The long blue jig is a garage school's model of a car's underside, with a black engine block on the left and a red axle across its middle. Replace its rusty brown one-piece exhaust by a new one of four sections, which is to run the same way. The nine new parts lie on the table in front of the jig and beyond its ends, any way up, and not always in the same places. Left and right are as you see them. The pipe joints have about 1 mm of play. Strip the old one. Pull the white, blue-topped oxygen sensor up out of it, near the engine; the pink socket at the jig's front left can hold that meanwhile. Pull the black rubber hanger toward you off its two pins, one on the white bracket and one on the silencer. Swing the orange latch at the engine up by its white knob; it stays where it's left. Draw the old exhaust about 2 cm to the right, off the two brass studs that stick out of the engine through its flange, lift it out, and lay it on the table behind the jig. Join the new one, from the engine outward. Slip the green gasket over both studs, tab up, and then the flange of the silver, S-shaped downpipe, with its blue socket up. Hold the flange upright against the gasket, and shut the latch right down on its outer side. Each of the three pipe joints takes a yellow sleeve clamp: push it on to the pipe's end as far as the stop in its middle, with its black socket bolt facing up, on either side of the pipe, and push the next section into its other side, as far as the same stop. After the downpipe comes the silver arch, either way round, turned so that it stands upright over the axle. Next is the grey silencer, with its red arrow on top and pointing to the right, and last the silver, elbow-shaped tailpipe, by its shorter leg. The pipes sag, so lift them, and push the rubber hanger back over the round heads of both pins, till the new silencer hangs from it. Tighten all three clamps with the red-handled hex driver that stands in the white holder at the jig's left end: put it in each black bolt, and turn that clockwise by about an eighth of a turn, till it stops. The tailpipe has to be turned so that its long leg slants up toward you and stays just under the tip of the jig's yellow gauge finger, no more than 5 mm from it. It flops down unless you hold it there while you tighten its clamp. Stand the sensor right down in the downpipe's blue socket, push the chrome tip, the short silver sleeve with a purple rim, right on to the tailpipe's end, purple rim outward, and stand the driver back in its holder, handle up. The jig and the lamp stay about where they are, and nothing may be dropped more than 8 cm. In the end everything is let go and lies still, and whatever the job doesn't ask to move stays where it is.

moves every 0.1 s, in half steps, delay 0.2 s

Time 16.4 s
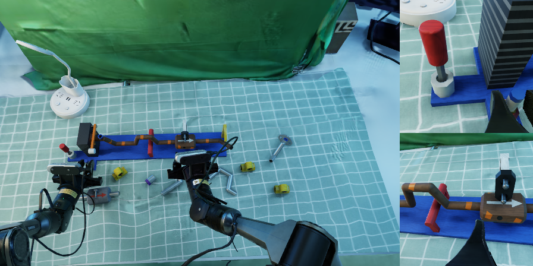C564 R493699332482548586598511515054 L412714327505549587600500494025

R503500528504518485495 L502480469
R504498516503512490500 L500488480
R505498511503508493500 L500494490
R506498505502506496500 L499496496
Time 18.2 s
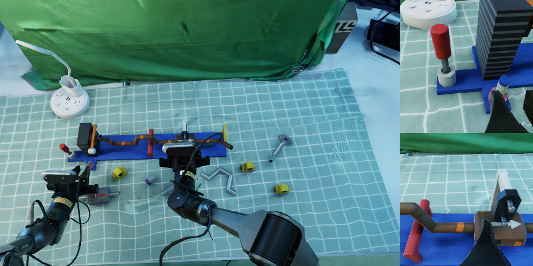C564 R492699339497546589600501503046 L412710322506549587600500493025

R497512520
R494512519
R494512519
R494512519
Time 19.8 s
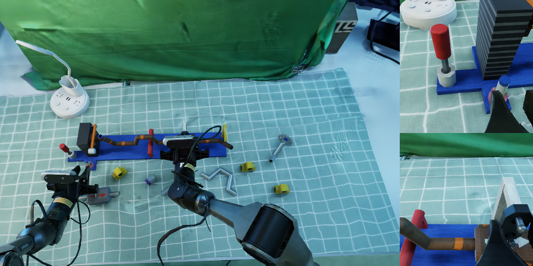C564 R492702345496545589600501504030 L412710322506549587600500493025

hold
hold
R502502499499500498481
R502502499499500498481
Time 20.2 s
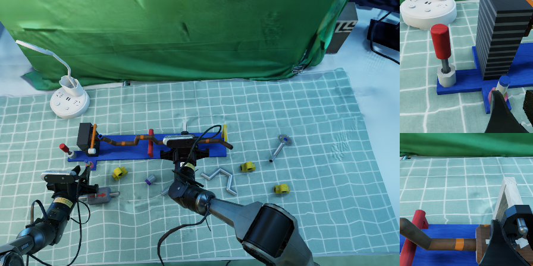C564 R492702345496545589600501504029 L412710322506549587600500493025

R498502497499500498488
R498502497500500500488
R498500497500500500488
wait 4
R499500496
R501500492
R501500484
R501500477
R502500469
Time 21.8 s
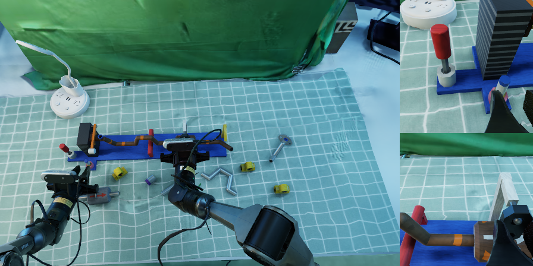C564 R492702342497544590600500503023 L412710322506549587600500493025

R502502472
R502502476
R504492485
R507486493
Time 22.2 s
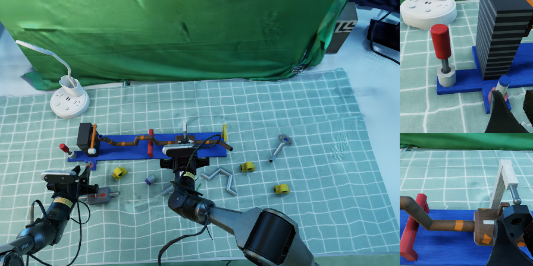C564 R491704338496546589600499505023 L412710322506549587600500493025

R509484496
R509484499
R509486499
R509486499
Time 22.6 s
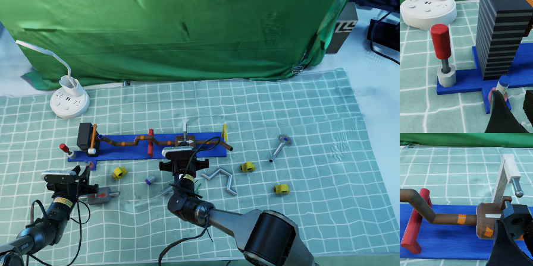C564 R491704337496546589600500505023 L412710322506549587600500493025

R509486499
R507488500
R504492499
R503496500
hold
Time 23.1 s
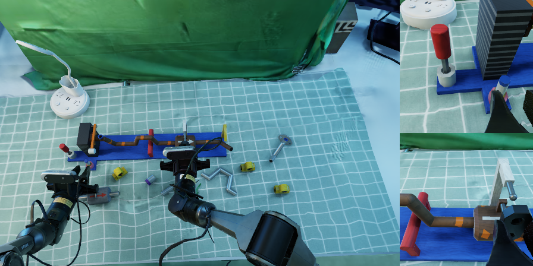C564 R492702337497545589600500503023 L412710322506549587600500493025

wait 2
R503498493497498507490
R506496488495496513490
R511492475488492531490
R512488465481486546490
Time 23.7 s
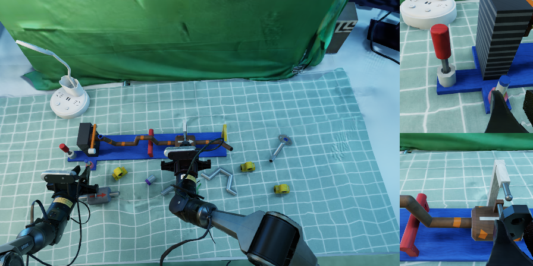C564 R494702336496546589600503503023 L412710322506549587600500493025

R516490457474486556490
R519492452469488559490
R519498447464492560490
R518502443460494558490
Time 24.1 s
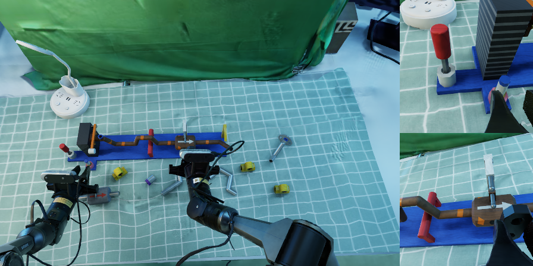C564 R497699329478552583595531505023 L412710322506549587600500493025

R520508442455500554490
R521512440451502552490
R523516439448506547490
R525520435444508545490
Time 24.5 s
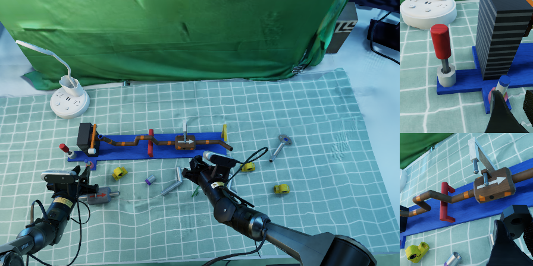C564 R502698320461559570579560493023 L412710322506549587600500493025

R525524435442510539490
R525528435440514536490
R525532435436516531490
R527534434433518526490
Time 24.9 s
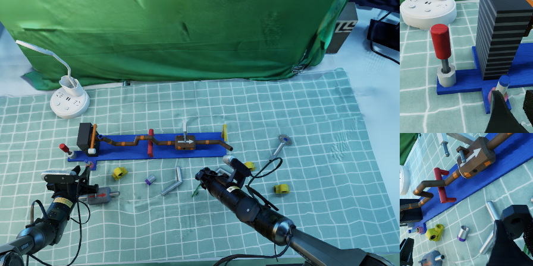C564 R507701310451567555562572468023 L412710322506549587600500493025

R528538436431520517490
R528542436432520512490
R529544437430522506490
R528544440430522501490
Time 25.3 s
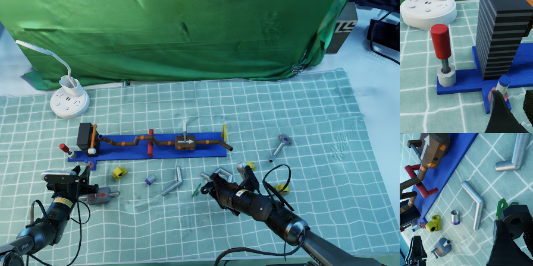C564 R511706301447577535546561435023 L412710322506549587600500493025

R528546443430520496490
R526546447431520493490
R520540456439516490490
R518534463446514490490
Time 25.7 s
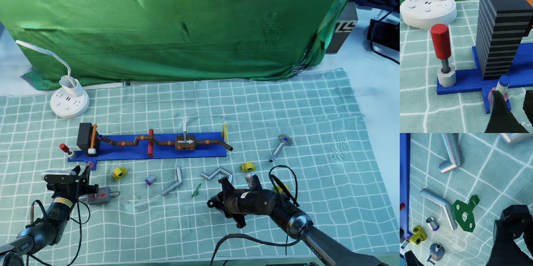C564 R516712293451586513535534413023 L412710322506549587600500493025

R513530471459510490490
R511528477467506492490
R506532484475504493490
R505536489482502496490
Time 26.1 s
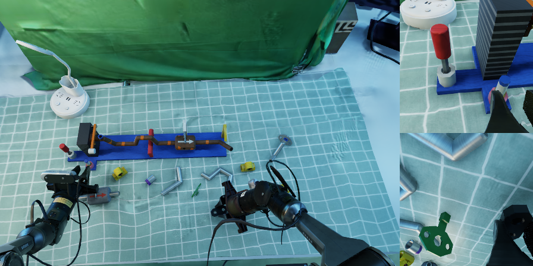C564 R519718288456590496529510405023 L412710322506549587600500493025

R503534493486500498490
R502532496492500499490
R500526497
R500522497
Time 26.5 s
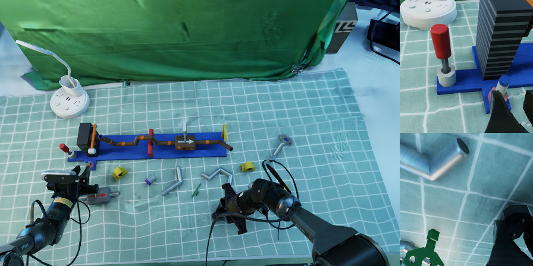C564 R519722287457590491529504404023 L412710322506549587600500493025

R501516494
R501512494
R501510492493498500490
R501508492
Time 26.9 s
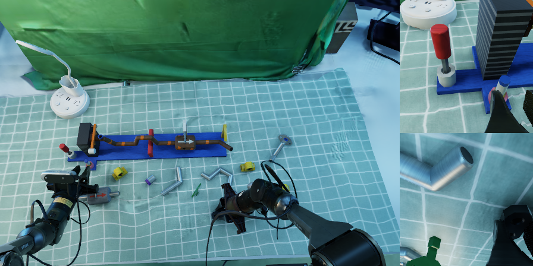C564 R519723288457590492528505404023 L412710322506549587600500493025

R501508494
R501508494
R500508493
R501506494
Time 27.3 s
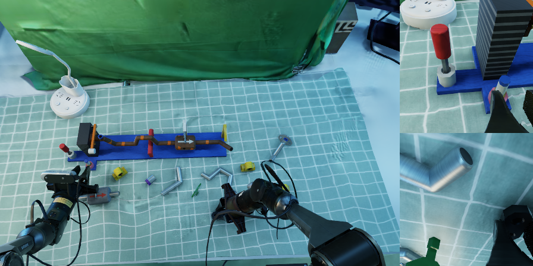C564 R519724287457590492528505404023 L412710322506549587600500493025

R501506494
R501506494
R501506494
R501506494
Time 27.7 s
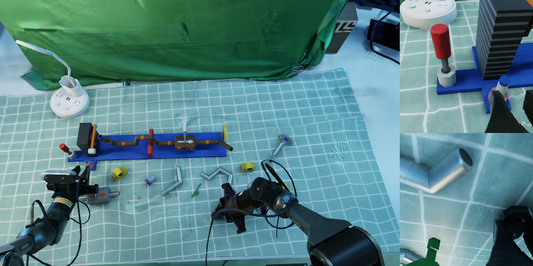C564 R519724287457590491528504404023 L412710322506549587600500493025

R502506496
R502506496
R501506494
R504506495
R504506495
R500502497 L504488502
R500500500500500500490 L508476504
R500500500500500500507 L516454508500504500500
L524436512500506500500
R500500500500500500517 L529434516500508500505
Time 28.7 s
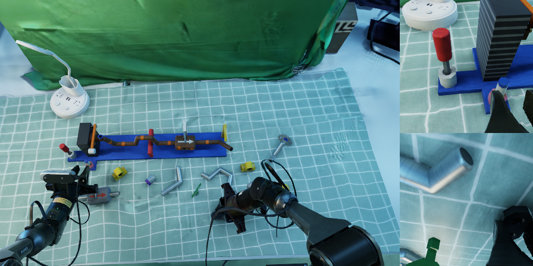C564 R519724287456590490528503404023 L412707322505549587600500494025

R500500500500500500517 L534440517500508500505
R504490502500500500510 L531462519502506499506
R508480504 L529480523502506499500
R515464504 L521496529
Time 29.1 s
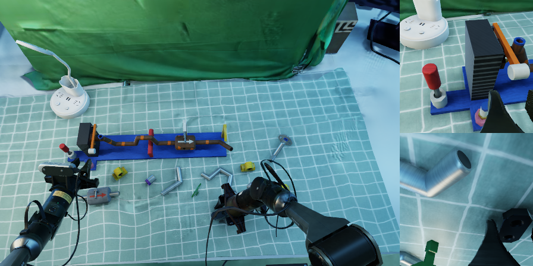C564 R519724287457590489529502404039 L418697325510548587599501488032

R519450509 L513506535
R517448510 L507514537
R514456509 L506514535
R507468507 L507508530
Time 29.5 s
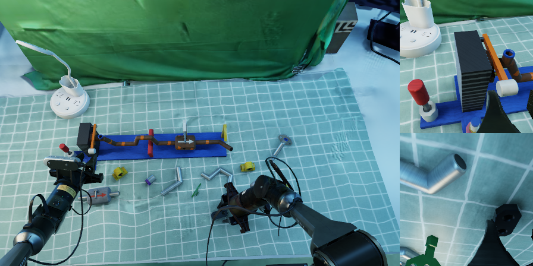C564 R522720287457589488529502404039 L420698328511548587599500487033

R502478506 L508502524
R500482507 L507498517503502498493
R499484508 L507498513503502498493
R499484508 L504496509
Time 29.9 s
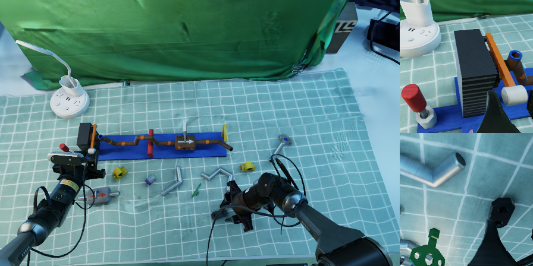C564 R523718287457589488529501404039 L420699331511548587599500487029

R499484508 L504498509
R499488506 L503498508
R500494503 L503498508
L502498506
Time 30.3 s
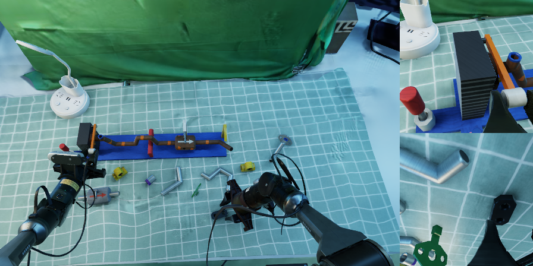C564 R523716288456589489529503404039 L420699331511548587599500487027

L502498506
hold
hold
hold
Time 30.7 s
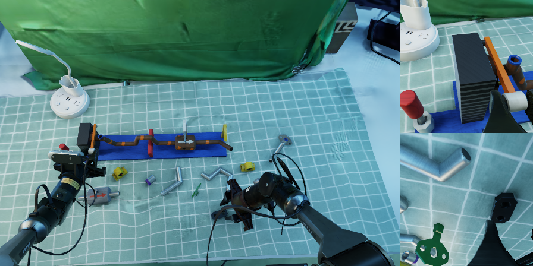C564 R523716288456589490529503404039 L421699332512547587599500487027

L502500499500500500482
L502500499500500500482
L500500500500500500490
L499500498500500500490
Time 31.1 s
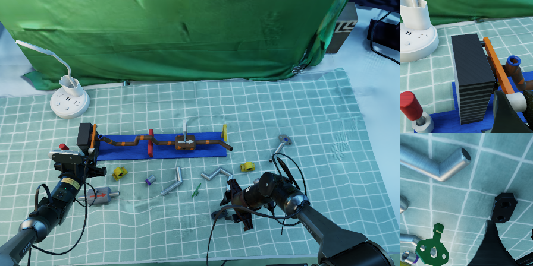C564 R523716288456589490529503404039 L421699332512547587599500486020

L499500498500500500490
L499496498
L499492498
L499484498
L499474498
L498466501
L497462502
L499460506
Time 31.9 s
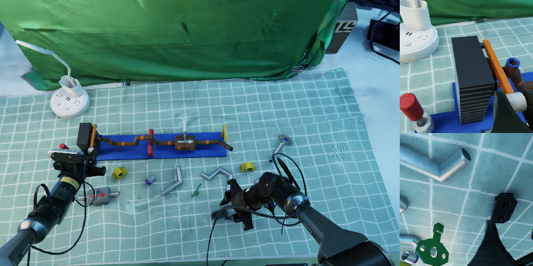C564 R523716288456589490529503404039 L421697332512548587599500486020

L499458508
L498456511
L498456514
L497456517
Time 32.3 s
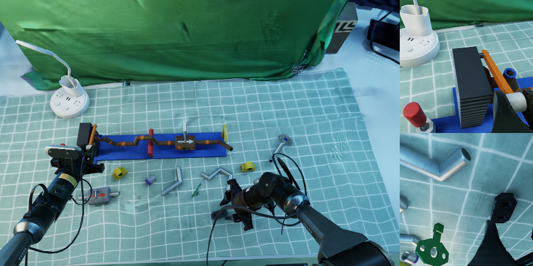C564 R523716288456589490529503404039 L421693333512549586599499486020

L497456520
L497466517
L496474515
L497480512
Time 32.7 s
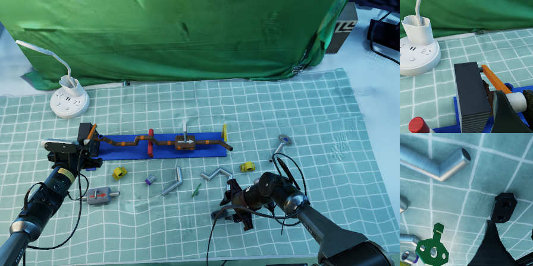C564 R523716288456589490529503404039 L421687336512548587599499486020

L497480512
L495482513
L496482515
L497486512
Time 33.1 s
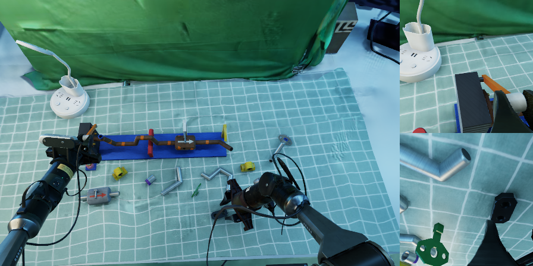C564 R523716288456589490529503404039 L421685338512548587599499486020

L497488510
L496492508
L496492505
L496494505
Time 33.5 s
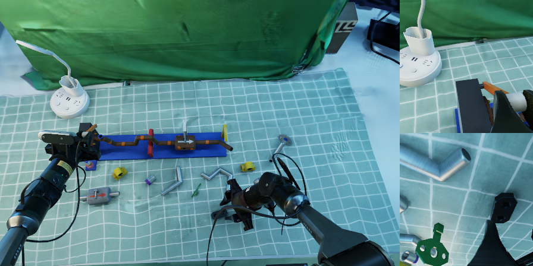C564 R523716288456589490529503404039 L421683339512547587599499486020

L497496502
L497496502
L497496502
L497496502
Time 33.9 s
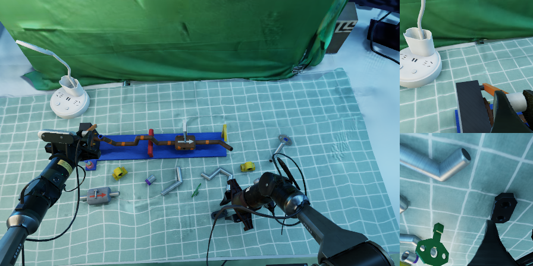C564 R523716288456589490529503404039 L421683340512547587599499486020

L497496502
L497498502
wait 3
L497500500500498503515
L497500500500498503515
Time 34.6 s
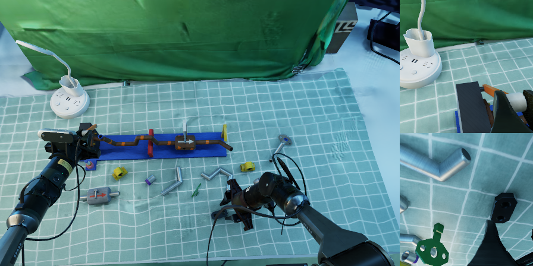C564 R523716288456589490529503404039 L421683340512547587599499486020

L497500500498498501511
hold
L503502498
L503502498
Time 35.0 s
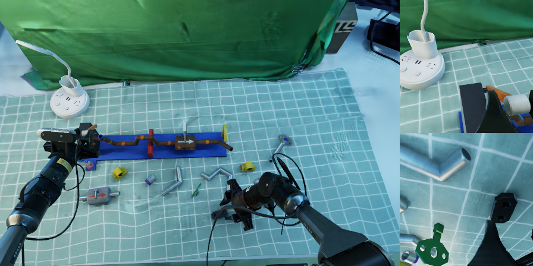C564 R523716288456589490529503404039 L420682340511547587599501487033

hold
L499498491
L496494484
L499488468501502502500
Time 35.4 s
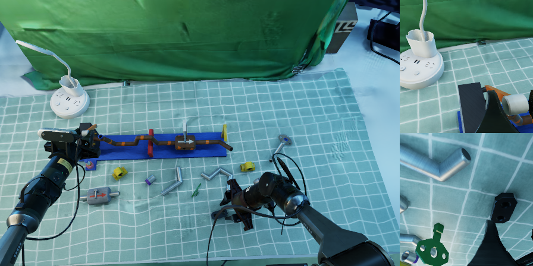C564 R523716288456589490529503404039 L420682340511547587599500487033

L502486454501504504500
L515488450503510518500
L531490451505516528500
L543500457507524544500
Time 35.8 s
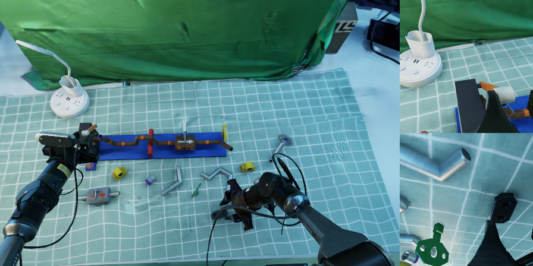C564 R523716288456589490529503404039 L421679334512547588599503484033

L550506464507530554500
L550512474504532561500
L546514482502534565500
L546518492499534564500
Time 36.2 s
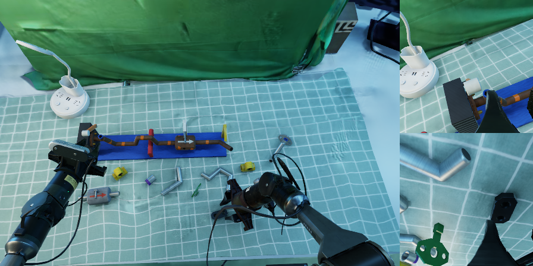C564 R523716288456589490529503404039 L430679329514547587590530469033

L544520500497536564500
L547524513492538565500
L550530521489540564500
L555538529484540560500
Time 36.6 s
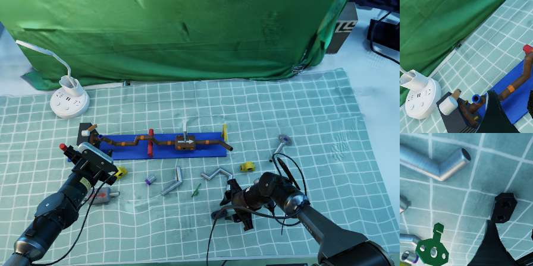C564 R523716288456589490529503404039 L439681328514552584566558453033

L561544533480542558500
L562548534480540551500
L562550534481538546500
L552546531484532536500
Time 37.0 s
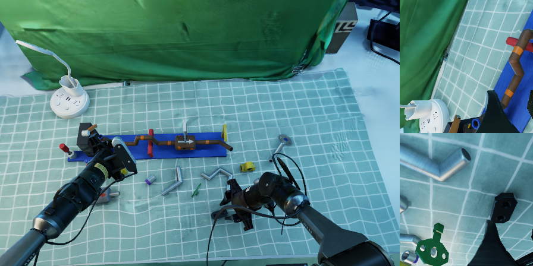C564 R523716288456589490529503404039 L449687334514564575532569435033

L544542527487528529500
L532532521490520520500
L524528517492514516500
L517520513494508509500
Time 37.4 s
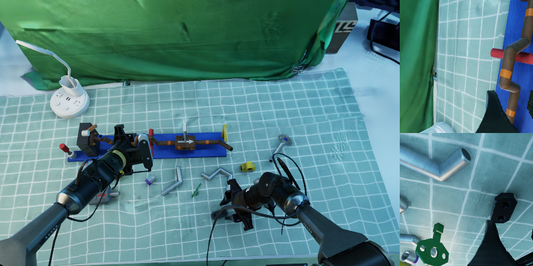C564 R523716288456589490529503404039 L457693339514573567509567426033

L510516510495506506500
L503510505
L502508503
L500506500
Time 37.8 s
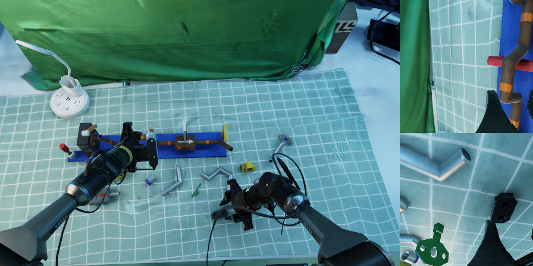C564 R523716288456589490529503404039 L459695340513575565503565424033

L498506501
L498506501
L498506501
L498504501
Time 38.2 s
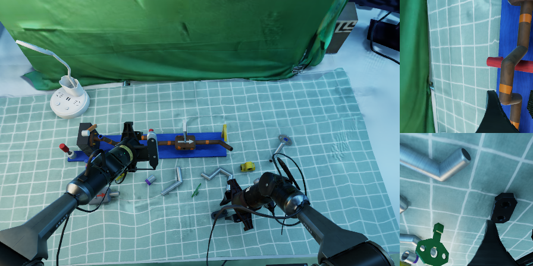C564 R523716288456589490529503404039 L459695340513575565503565424033

hold
hold
hold
L500506507
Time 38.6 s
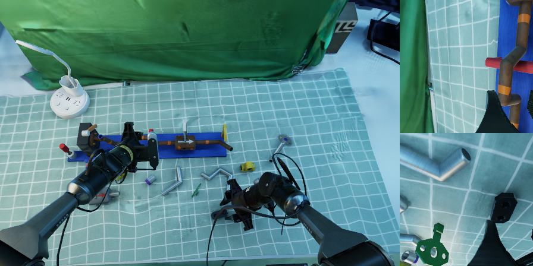C564 R523716288456589490529503404039 L459696340513575564502565424033

L501512512
L504520516
L506520518
L507518520
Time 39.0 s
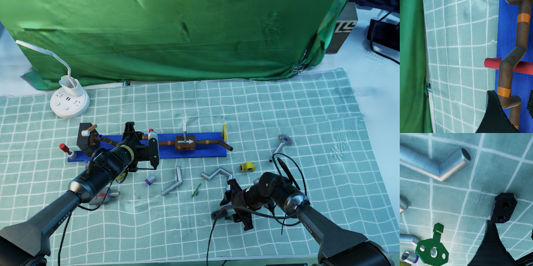C564 R523716288456589490529503404039 L459698341513577563502563423033

L506510518
L506506515
L506506515
L506506515
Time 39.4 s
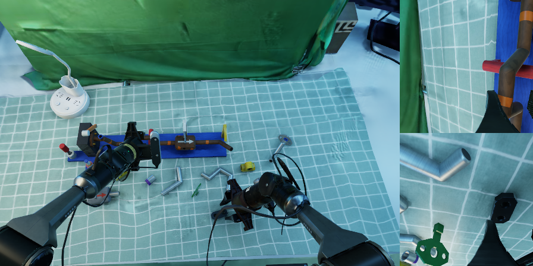C564 R523716288456589490529503404039 L460702343512577563502563422033

L507504513
L505502511
L505502511
L504498509503502498490
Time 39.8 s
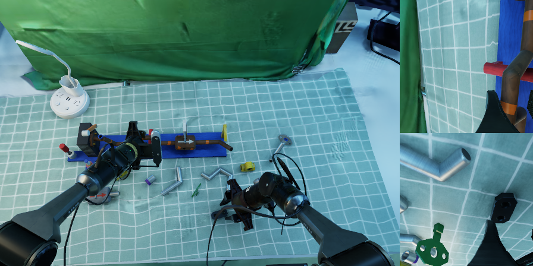C564 R523716288456589490529503404039 L460704345512577563502563423033

L505496506503502498490
L505494506503502498495
L505496504
L505496504
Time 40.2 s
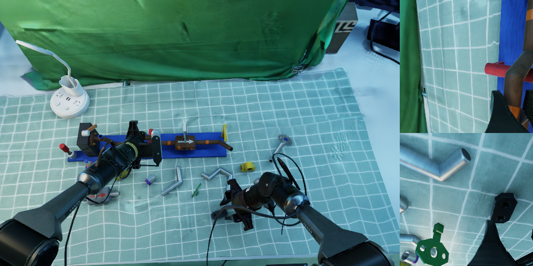C564 R523716288456589490529503404039 L460704345512576563502564423025

L504496502
hold
hold
hold
